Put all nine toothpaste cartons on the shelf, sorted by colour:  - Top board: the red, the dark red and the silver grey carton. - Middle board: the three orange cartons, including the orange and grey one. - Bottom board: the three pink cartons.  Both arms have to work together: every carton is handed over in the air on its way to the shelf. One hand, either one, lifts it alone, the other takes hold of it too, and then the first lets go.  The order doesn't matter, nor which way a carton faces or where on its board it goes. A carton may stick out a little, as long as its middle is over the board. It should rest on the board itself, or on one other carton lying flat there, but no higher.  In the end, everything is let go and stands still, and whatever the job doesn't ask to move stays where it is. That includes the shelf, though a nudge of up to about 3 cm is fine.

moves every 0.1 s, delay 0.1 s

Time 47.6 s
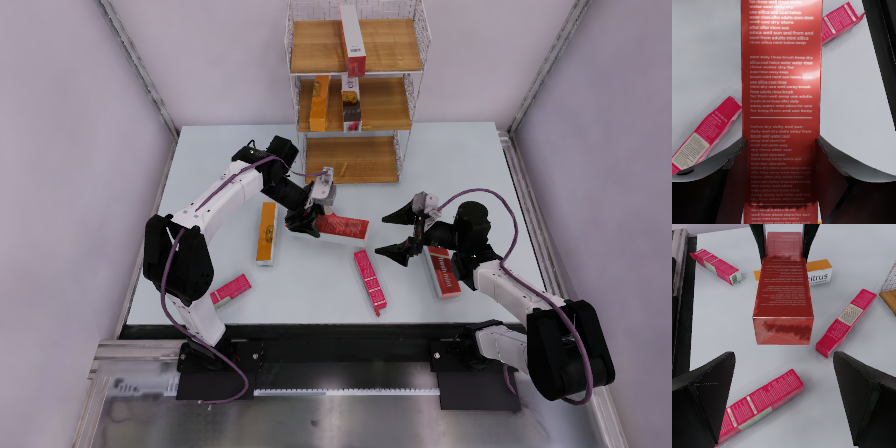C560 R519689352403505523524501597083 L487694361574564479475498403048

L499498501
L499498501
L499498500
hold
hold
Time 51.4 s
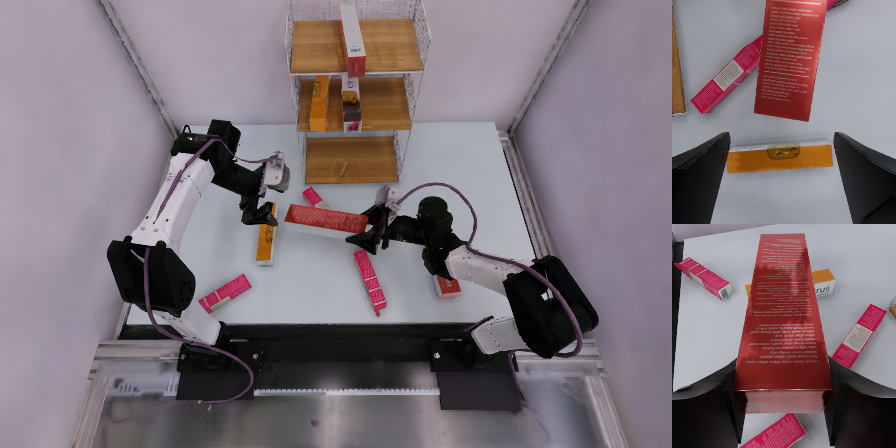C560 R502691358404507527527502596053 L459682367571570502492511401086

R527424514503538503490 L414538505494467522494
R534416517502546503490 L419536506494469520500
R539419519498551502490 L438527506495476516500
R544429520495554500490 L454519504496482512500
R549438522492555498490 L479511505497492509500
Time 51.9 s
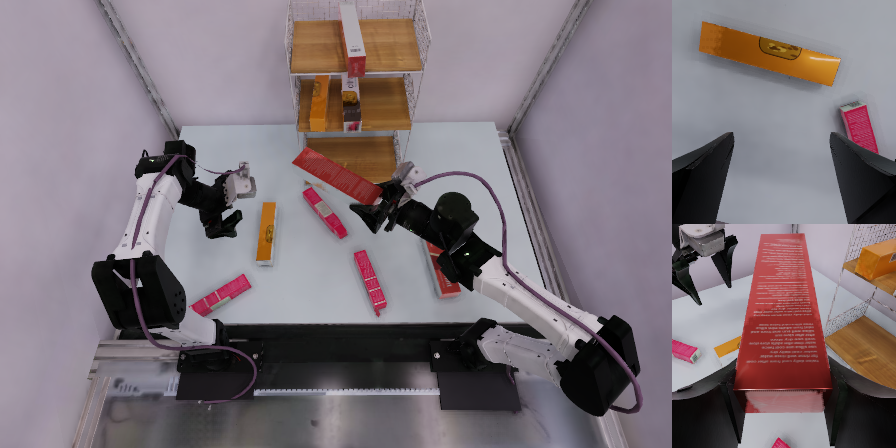C560 R507655360421493561561497579053 L430695367550585519526506404080

R553442522492557497490 L496509505497500507500
R553441521494556497490 L517512509496511509500
R551441521495555496490 L532516514495519511500
R546453529496548495490 L548519522495528515495
R542462535496542494490 L554520527497534517495
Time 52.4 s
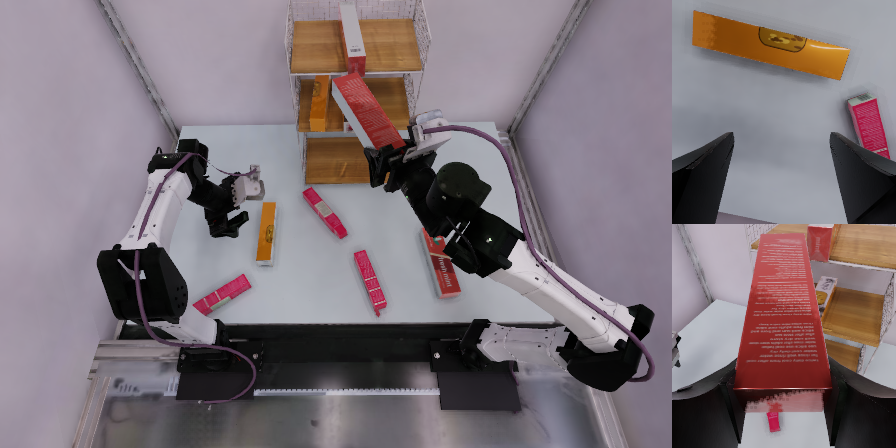C560 R515622366464491593593504536053 L434699369543590512518505402079

R534482540496531493490 L557520529499538519494
R527496543496523492490 L557521527500540520500
R521508543496515492490 L555521525502540521500
R515511542496509493490 L554521524503541522500
R509511545497505494490 L553521524505541521500
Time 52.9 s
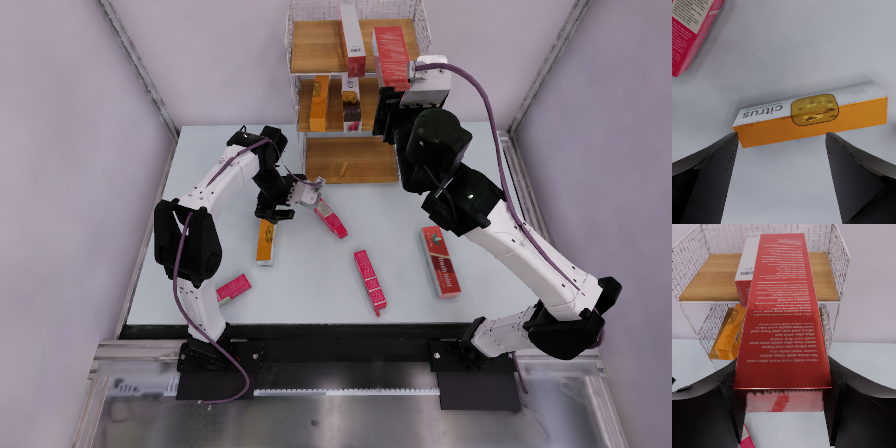C560 R523612382495493600600503505053 L461707381526596496469505405073

R506510549498502495490 L552521524506541521500
R503510557498500496490 L545520521506538519495
R502510563499499497490 L539517518506535518495
R501508568 L525513512504527515495
R501508569 L514509508503521512500
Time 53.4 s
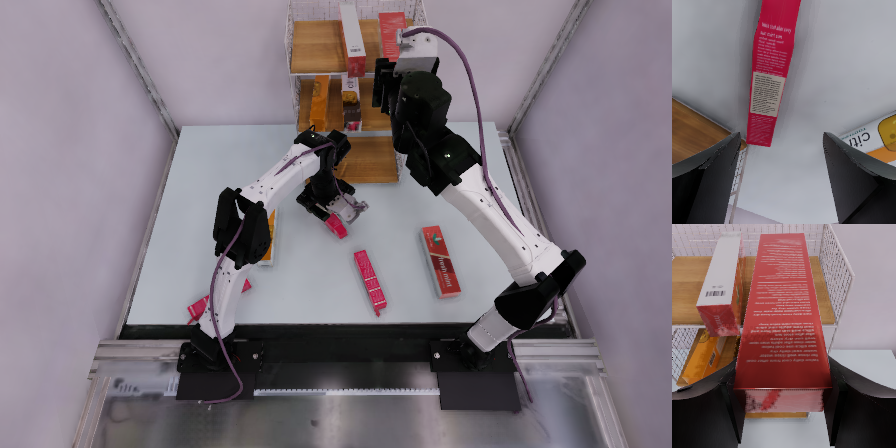C560 R524617404499496600600499501053 L486715391507600499429504430068

R501506564 L502506502500513510500
R502506558 L495503500499508508500
R503510542 L494503498499505506500
R504512529501500501490 L494504497498503506500
R505512516 L495505497498503505500
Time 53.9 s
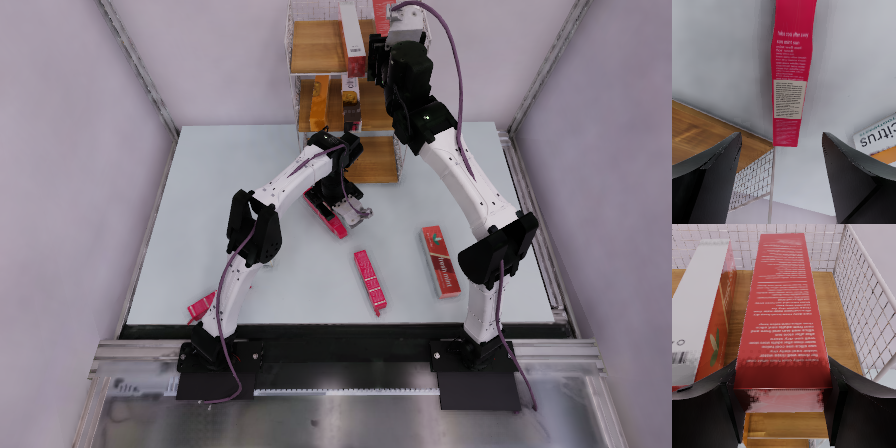C560 R523624428498498600600497502053 L489716393502600501421502439067

R505507510503501501490 L495504496498503505500
R507503507503502502490 L496504497498502504500
R508506507503502501490 L498503498499502503500
R509503504501503500532
R509501502501502500532
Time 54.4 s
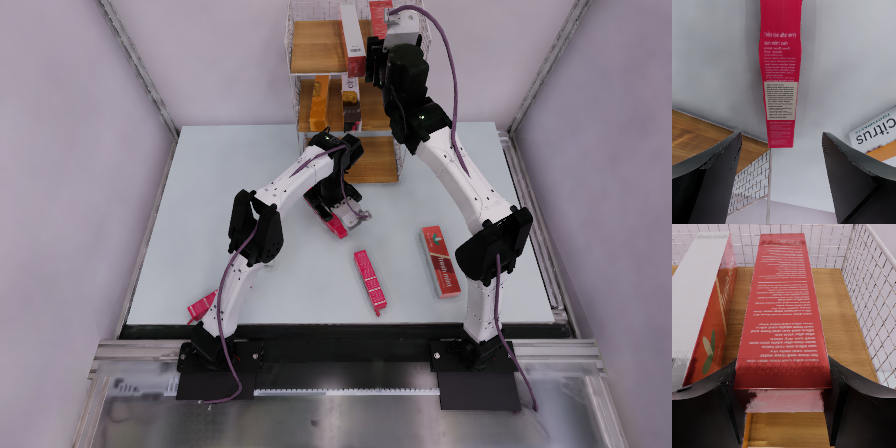C560 R522626431496497600600498503054 L488717392498600499419498441067

R509500500501502500531
R509504500
R509507500498502498500
R509510500497503498500
R509511500496502498500
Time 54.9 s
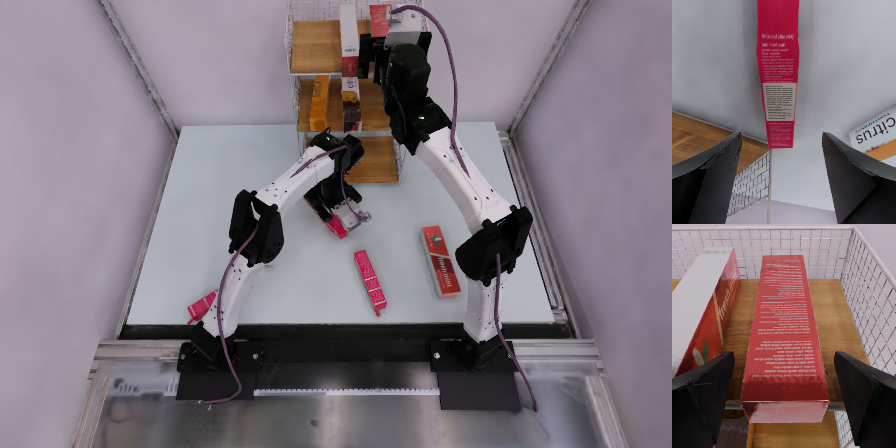C560 R522624432497492600600500503084 L488717392497600499419497442067

R509511500496503498500
R509511500496502498500
R507510499496502498500
R505507498497501498500
R503501496
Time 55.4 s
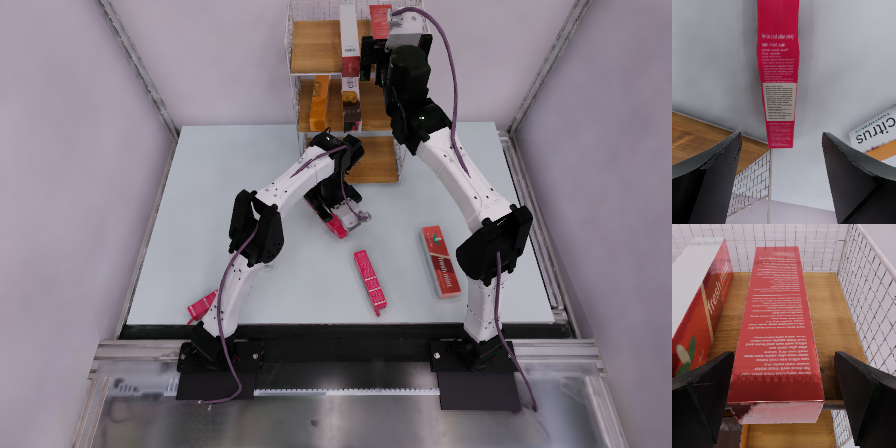C560 R523626433498495600600499502084 L488717392497600499419497442067

R502498496
R502498497
R501498498
R501498499
R500498499
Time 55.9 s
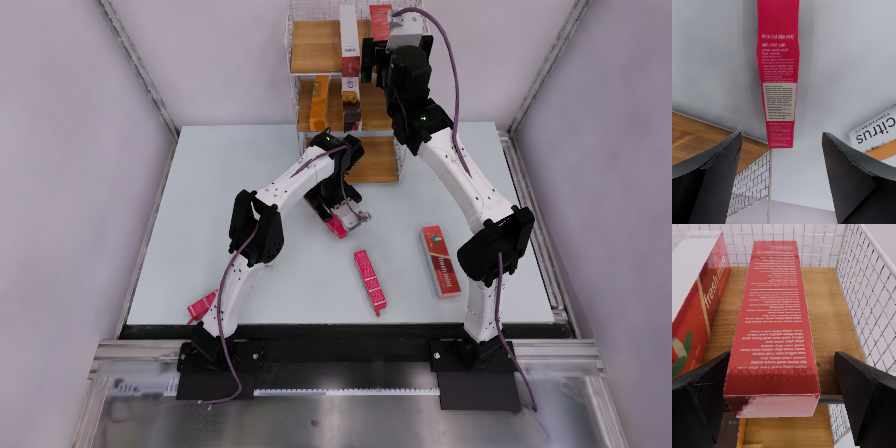C560 R524627432498496600600499502084 L488717392497600499419497442067

R501498499
R501498499
hold
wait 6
L500507500
L500513501
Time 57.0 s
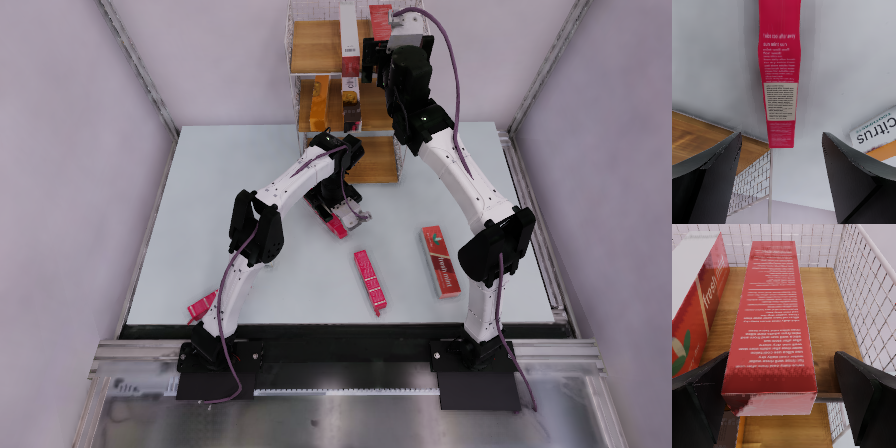C560 R524627432498496600600499502084 L488717392498600500419498442067

L500528501
L498541500
L498543499
L500538501
L501530503
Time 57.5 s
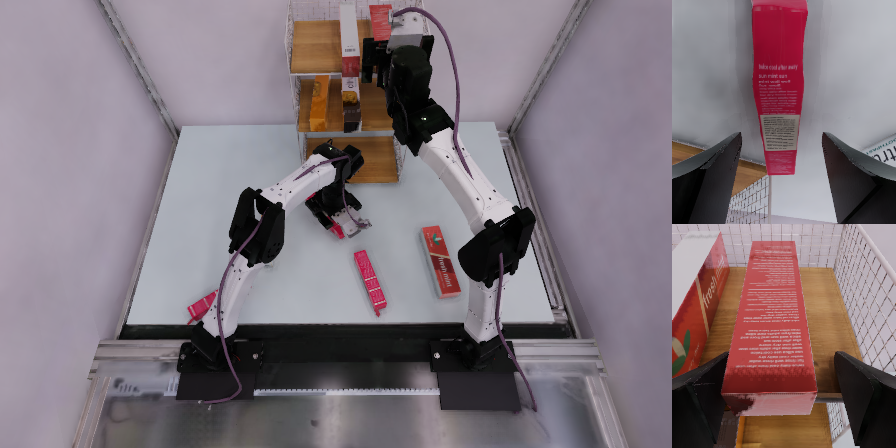C560 R524627432498496600600498502084 L488727392497600499419497442067

L500525502
L499520500500500500488
L497517498499500501488
L496513497498500501460
L495511496497500502460
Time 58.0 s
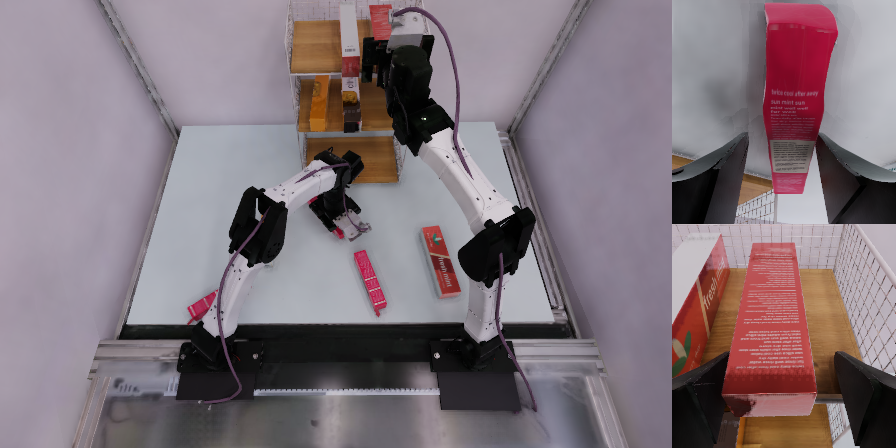C560 R524626432498496600600499502084 L489732394499600502419501442051

L494510495497500502460
L494509494497500502473
L494500494497500502473
L494491494497500502473
L493472493497495502490
L493453491497491502490
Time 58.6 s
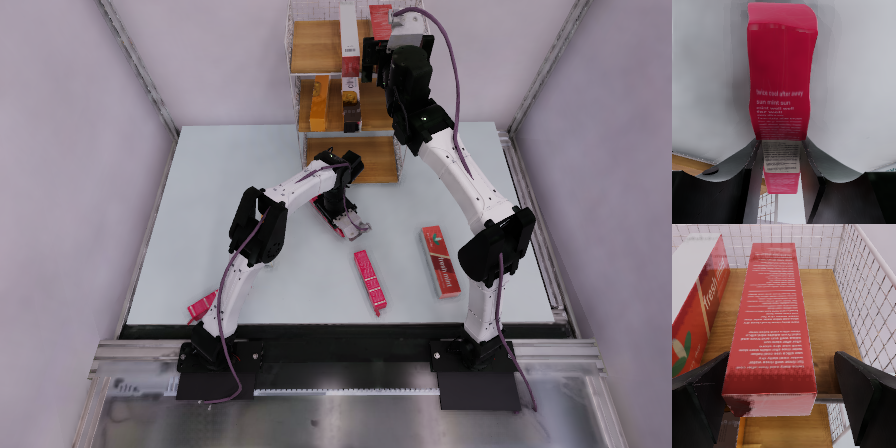C560 R524626432498496600600499502084 L489732393499600501419500441028

L492449488498477501490
L489457480497465501490
R500500493 L484475471495455503490
R500499485 L484481468495450502490
R501497463 L488483470497448501490
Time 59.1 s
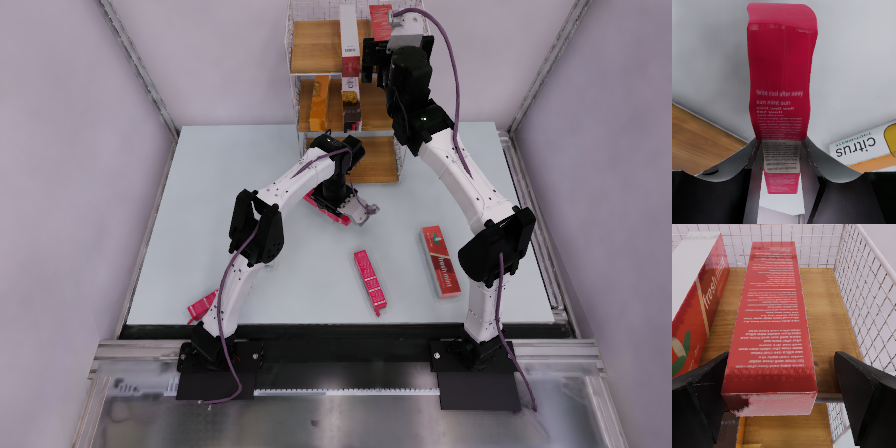C560 R524627431498496600600499502084 L487718391499600500440500420028

R501494444500501500500 L490482472499447500490
R496497427499499500500 L491480473500446500490
R492500420499497500500 L491478473501446500490
R486519426497492501500 L490476472501445500490
R482538435495488500500 L490475472501445499490
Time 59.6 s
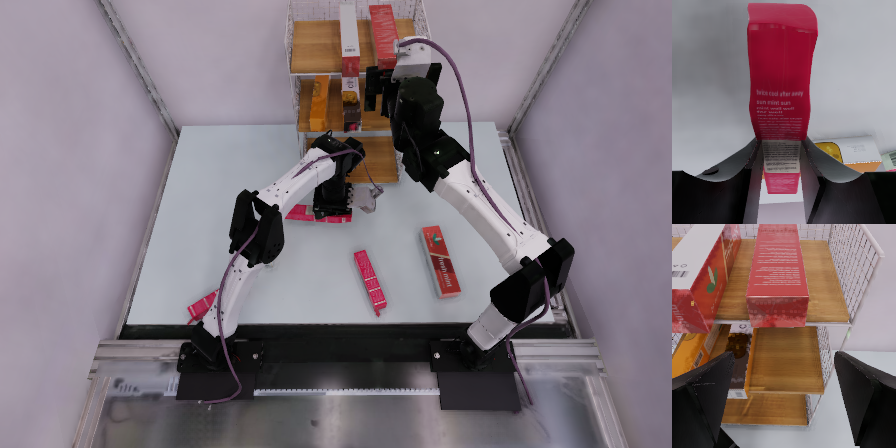C560 R525627408495497600600498505085 L484718384497600497495497400028

R477558444492484500495 L490475473501445499490
R471570449489482499495 L489476474502445499490
R466572449489479500493 L489478477502444499490
R464569447489478501500 L490479478502444499490
R464566445490477501494 L491479482503444499490
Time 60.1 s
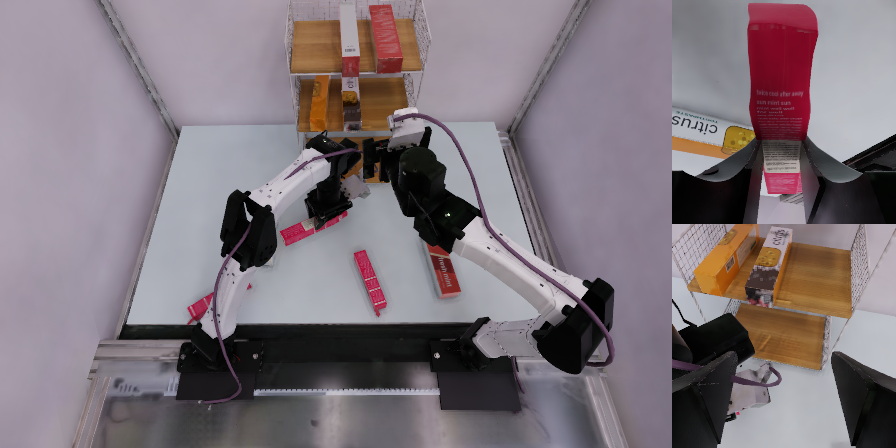C560 R519651383477509597597495524079 L481714375497600495552497415028

R465564445490478501500 L490480484503443499490
R464564444490478500495 L491481485504443499490
R464566444490478500500 L492481485504444498490
R465567444490478499495 L493482486504444498490
R467567444490479498500 L493482488504444498490
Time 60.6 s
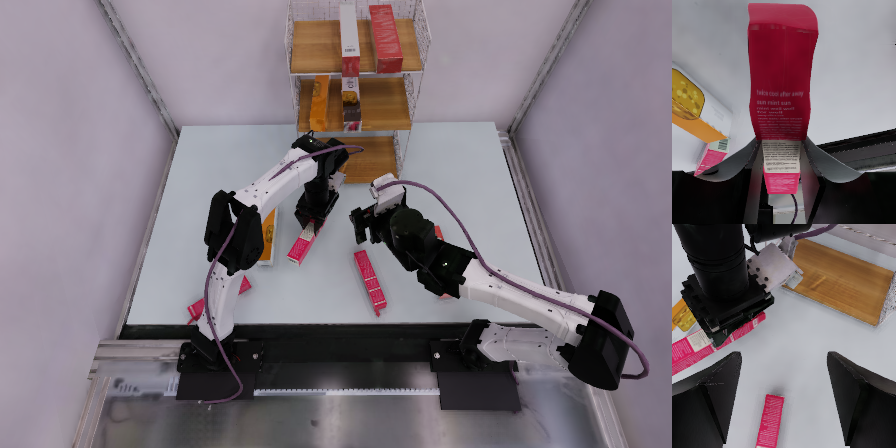C560 R509678360453523585587495550072 L478711368498600494592500462028

R469559448491480499495 L494483490504444499490
R471552452492482499500 L494484491504444499490
R476538465493487501500 L494486492504444499490
R480528474495490501500 L493486493504444499490
R486517486496494501500 L494487498504448499490
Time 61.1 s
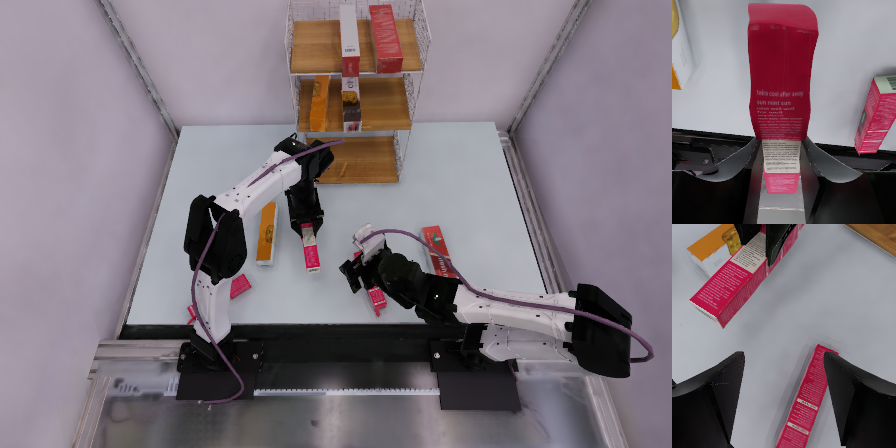C560 R501699341437533570573496568067 L475708362500600495597501522028

R490511492497497501500 L495488502503452499490
R492507495497498501500 L496490504503462499490
R493508495497498500500 L496493504502471500490
R494509495497498499500 L496493503502481500490
R494510495497498499500 L496493502502488500490
